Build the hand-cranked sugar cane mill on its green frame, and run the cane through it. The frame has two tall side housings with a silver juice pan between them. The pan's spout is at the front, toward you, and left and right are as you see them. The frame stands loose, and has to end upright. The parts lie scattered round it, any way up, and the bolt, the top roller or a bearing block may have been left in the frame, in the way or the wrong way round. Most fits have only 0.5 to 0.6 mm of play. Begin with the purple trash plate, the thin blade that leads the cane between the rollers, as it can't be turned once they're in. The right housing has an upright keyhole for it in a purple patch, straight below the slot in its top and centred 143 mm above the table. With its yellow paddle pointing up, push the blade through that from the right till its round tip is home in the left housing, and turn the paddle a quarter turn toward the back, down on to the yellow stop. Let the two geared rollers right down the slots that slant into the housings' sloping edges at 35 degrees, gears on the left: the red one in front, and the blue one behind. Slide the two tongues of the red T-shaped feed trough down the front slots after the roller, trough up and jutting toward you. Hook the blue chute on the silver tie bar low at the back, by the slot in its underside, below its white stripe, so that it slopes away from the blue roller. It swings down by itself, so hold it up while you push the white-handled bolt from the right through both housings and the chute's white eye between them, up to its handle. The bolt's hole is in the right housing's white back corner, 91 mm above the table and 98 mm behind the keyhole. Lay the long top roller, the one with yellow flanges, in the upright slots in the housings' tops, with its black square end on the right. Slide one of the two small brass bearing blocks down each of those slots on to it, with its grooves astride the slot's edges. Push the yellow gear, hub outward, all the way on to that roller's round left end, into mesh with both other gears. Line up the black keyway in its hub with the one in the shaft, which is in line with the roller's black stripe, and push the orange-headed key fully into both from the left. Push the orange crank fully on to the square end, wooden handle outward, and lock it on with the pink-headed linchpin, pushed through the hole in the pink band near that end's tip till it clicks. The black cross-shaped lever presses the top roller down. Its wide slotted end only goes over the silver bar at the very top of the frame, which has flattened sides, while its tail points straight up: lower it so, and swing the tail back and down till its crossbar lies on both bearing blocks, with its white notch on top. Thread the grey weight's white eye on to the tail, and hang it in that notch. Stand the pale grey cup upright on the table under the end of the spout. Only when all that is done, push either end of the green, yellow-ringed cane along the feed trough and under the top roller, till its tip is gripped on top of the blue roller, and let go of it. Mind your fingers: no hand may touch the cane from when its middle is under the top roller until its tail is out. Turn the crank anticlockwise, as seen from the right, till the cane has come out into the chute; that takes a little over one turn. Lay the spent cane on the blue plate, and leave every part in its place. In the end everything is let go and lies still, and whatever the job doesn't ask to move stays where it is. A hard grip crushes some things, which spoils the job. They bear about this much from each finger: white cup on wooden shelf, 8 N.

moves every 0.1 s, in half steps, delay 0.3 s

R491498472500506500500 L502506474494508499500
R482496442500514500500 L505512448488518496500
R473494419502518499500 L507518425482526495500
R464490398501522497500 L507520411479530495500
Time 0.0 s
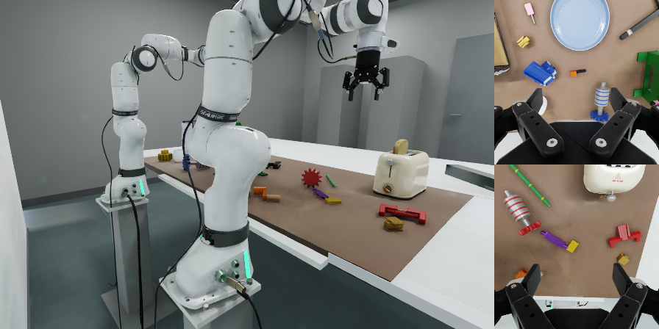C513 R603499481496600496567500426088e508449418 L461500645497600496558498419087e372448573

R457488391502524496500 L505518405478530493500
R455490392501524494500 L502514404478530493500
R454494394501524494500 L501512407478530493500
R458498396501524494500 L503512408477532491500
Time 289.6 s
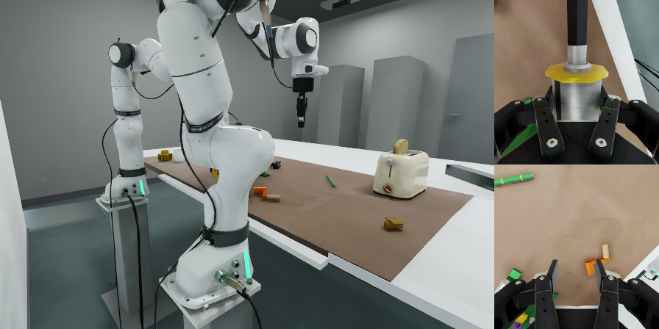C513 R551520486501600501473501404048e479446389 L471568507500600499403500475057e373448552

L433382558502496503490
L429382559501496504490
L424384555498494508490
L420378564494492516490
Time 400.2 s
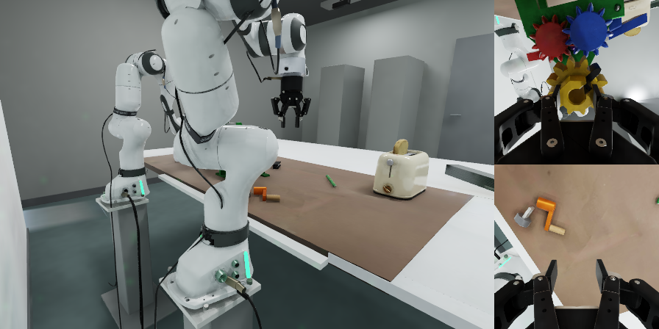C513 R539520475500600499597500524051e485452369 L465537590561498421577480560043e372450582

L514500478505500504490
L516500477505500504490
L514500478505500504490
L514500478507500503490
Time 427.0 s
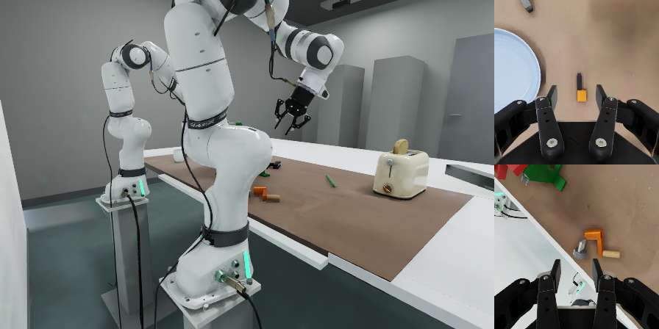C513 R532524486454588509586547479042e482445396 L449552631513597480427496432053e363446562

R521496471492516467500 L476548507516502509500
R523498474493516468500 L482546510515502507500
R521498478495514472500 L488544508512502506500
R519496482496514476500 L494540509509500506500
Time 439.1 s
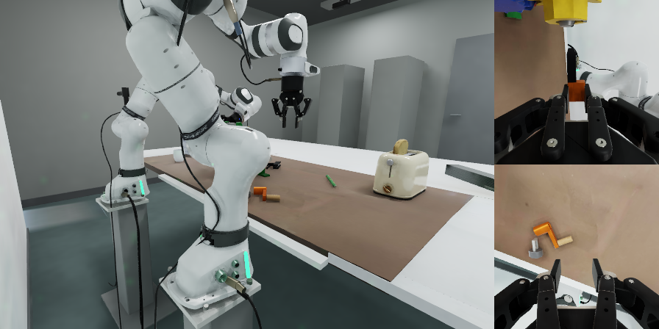C513 R539520475499600500590500457042e461451385 L458536595434550444459413471022e402469596

L501484497501496509490
L498484501501496509490
L498484501501496509490
L497484502501498509490
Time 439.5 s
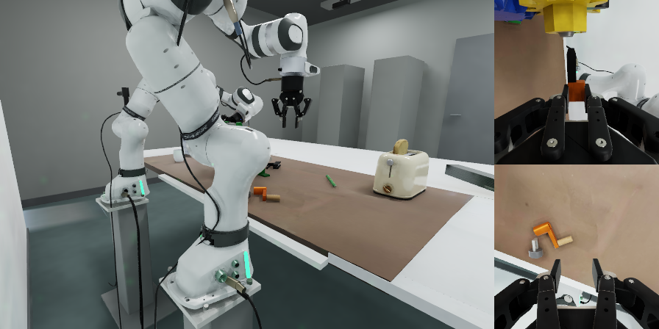C513 R539520475499600500590500457042e461451385 L459536593434549443460413472022e403470596

L498486501503498508490
L499492503
hold
hold
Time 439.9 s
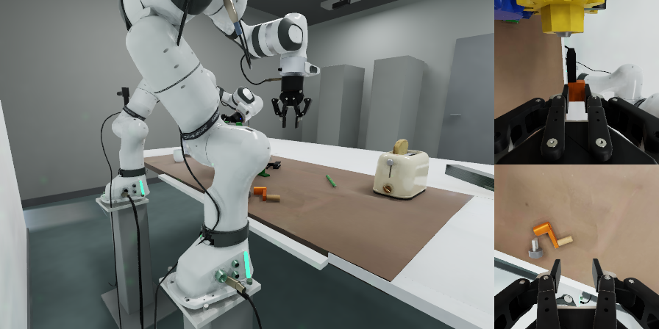C513 R539520475499600500590500457042e461451385 L459535593433548443462412471022e403470596

L497500502
hold
hold
hold
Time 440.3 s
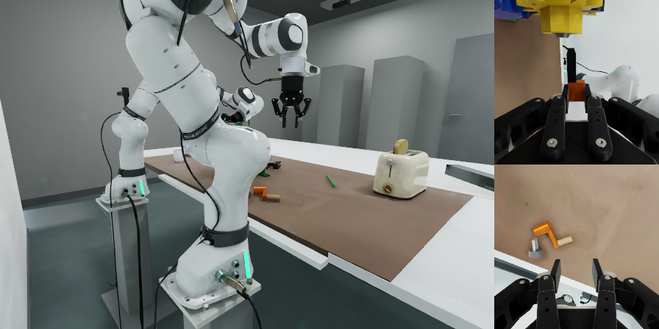C513 R539520475499600500590500457042e461451385 L459534593432547443464412470022e404471597

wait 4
L501502497501500497490
L503502493
L508502490501498494490
L510502486502498492490
L511502485503496491490
L512502482502496489490
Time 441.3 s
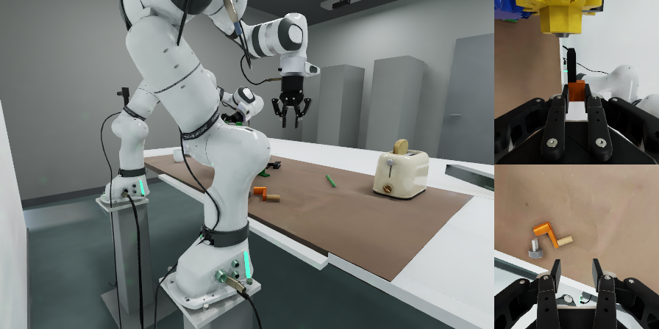C513 R539520475499600500590500457042e461451385 L459534593432547443464412471022e404471597

L509500484503496491490
L504498485502496492490
L501498487501496494490
L499500488501496494490
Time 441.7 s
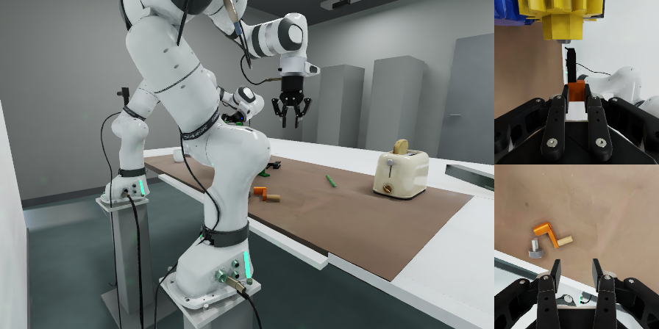C513 R539520475499600500590500457042e461451385 L461534592433548443462412470022e404471596

L498500489501496494490
L498502489501496494490
L497500492
L495498496
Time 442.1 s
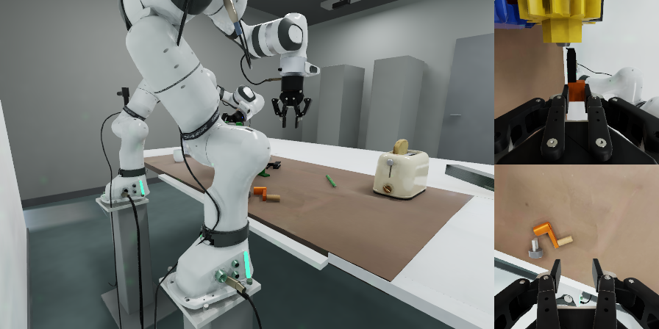C513 R539520475499600500590500457042e461451385 L461534591434549444461413470022e403470596

L496498498
hold
hold
L502504503
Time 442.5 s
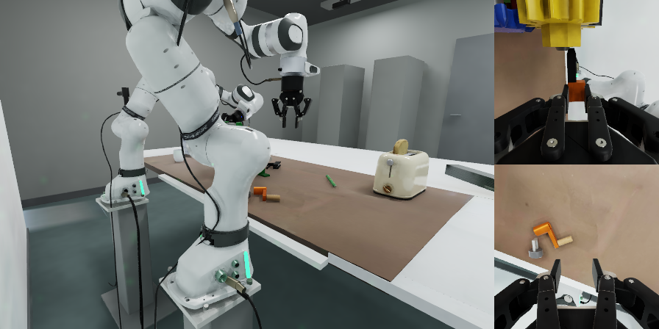C513 R539520475499600500590500457042e461451385 L461534590436551443459414469022e402468595

L502502503
L504502502
L504502502
L504500502
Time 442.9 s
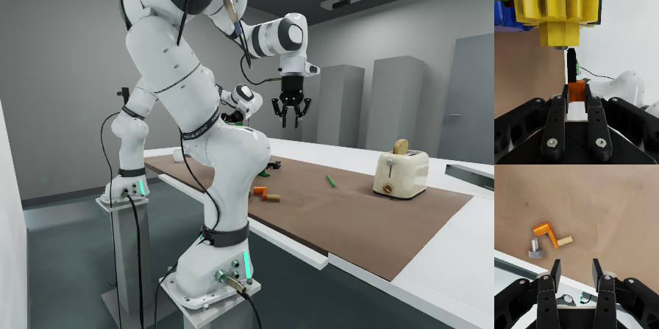C513 R539520475499600500590500457042e461451385 L461534590436551442460414468022e401467595

L504500502
L504500502
L504500502
L504500502
L504500502
L504500502
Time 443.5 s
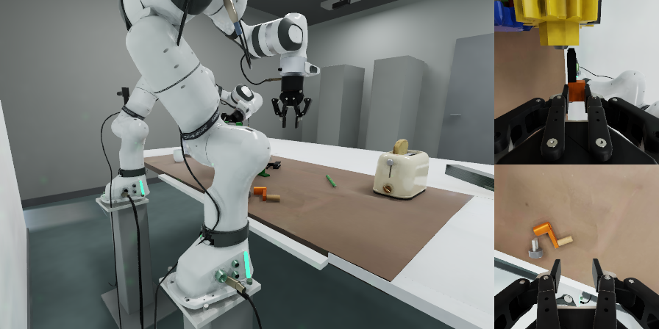C513 R539520475499600500590500457042e461451385 L461534590436551442459414469022e401468595

L504502502
hold
hold
hold
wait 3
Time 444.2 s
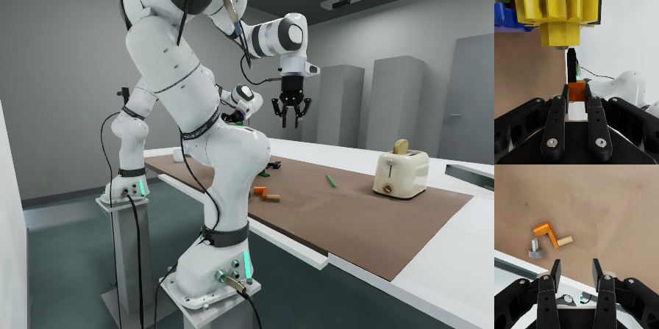C513 R539520475499600500590500457042e461451385 L461534590437552442459414469022e401468595

hold
hold
hold
L497498499499500503490
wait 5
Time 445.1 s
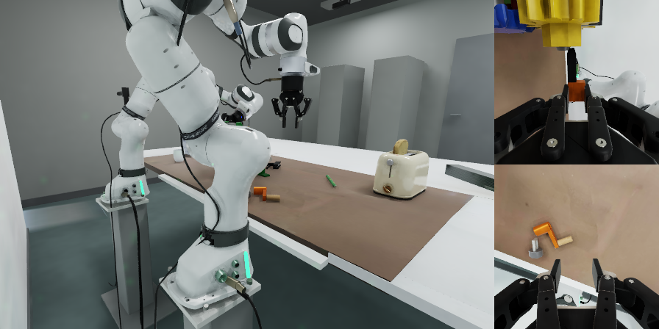C513 R539520475499600500590500457042e461451385 L462534590436551442459414469022e402468595

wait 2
L503498498
L505500494
L509500492
L511500488
L513500487
L513500484
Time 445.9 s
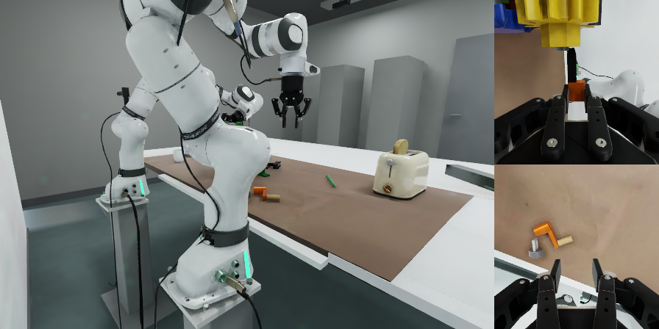C513 R539520475499600500590500457042e461451385 L461534590436551442459414470022e402469595

L511502485
L511502488
L511504488
L511504488
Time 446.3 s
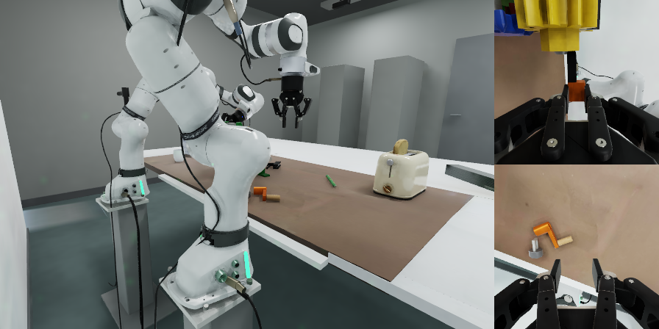C513 R539520475499600500590500457042e461451385 L462534589435551443459414470022e403469595

L511504488
L511504488
L511504488
L511504488
L506504488
L505504489
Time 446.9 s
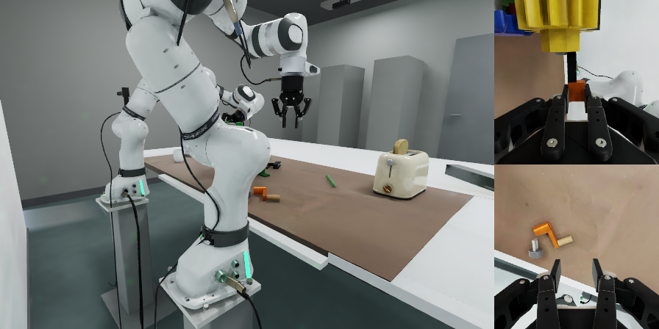C513 R539520475499600500590500457042e461451385 L462534589435551443460414469022e403469595

L504506488495498503490
L504506488493498507490
L505508489493496507490
L509510492493496505490
L510510493499498498490
L513510494503498493490
L514508495508498487490
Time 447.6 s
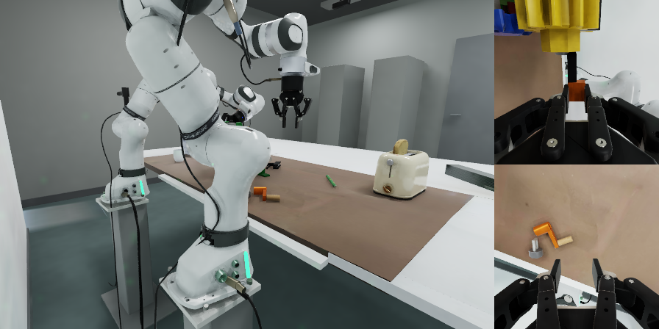C513 R539520475499600500590500457042e461451385 L462534589434548442462412470022e404470595

L515506497512498482490
L515502497511498485490
L506496498508498490490
L499494498503498498490
